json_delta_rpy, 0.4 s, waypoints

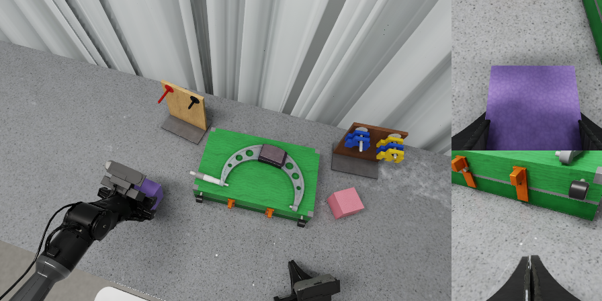R 265 -123 62, 75 47 -47, 50 -86 -7, 0. L 315 282 96, 54 -9 -84, -13 -99 3, 55. Camera 156 12 807, 43 13 -89, 29 -96 0

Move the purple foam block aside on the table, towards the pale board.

{"right": {"position": {"x": 58.3, "y": 81.8, "z": 21.6}, "rotation": {"roll": -1.7, "pitch": -4.3, "yaw": -2.2}}, "left": {"position": {"x": 58.7, "y": 63.7, "z": -17.3}, "rotation": {"roll": -0.3, "pitch": -10.3, "yaw": -3.9}, "grip": 0.53}}
